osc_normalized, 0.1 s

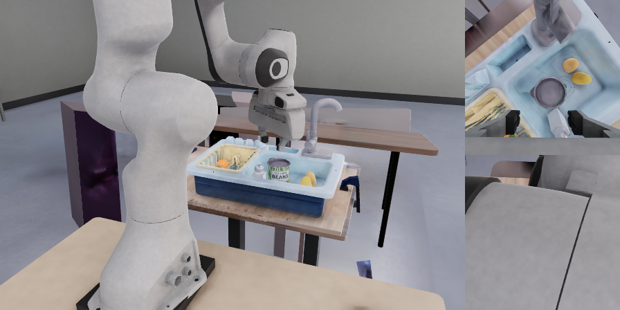R 395 -101 143, -2 3 -100, -60 -80 -1, 60. Camera -474 -352 467, 85 36 -37, 39 -92 -1

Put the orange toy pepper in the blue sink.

[-0.014, 0.069, -0.004, 0.001, 0.001, -0.112, -0.53]
